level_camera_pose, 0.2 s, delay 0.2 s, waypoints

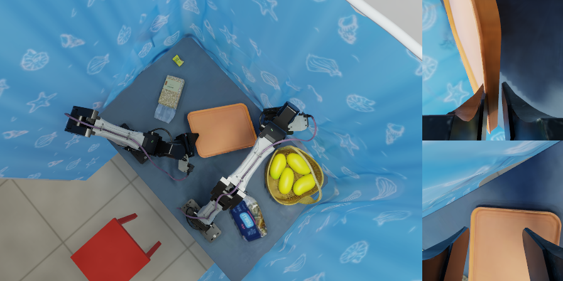R 241 1176 267, 30 86 42, 17 38 -91, 60. L -70 1262 207, 73 66 19, -63 76 -17, 15. Camera 1356, 0 99 15, 100 0 0
R560794317530586542517538409060 L482815302573566519437576483015

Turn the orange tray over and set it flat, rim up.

L480827301571567522435575483013
